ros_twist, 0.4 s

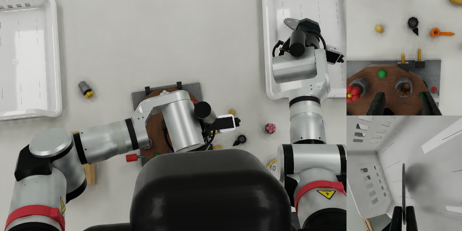R 548 -386 95, 60 -32 -73, -65 34 -68, 4. L 282 -64 115, 1 -21 -98, -100 -9 1, 49. Camera 134 10 1181, 18 -1 -98, -7 -100 0

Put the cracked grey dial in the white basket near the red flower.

right_twist: {linear: {x: -0.030, y: 0.021, z: -0.042}, angular: {x: 0.00, y: 0.00, z: -0.02}}
right_gripper: {position: 0.001}
left_twist: {linear: {x: 0.000, y: -0.001, z: 0.000}, angular: {x: 0.00, y: 0.00, z: 0.00}}
left_gripper: {position: 0.050}
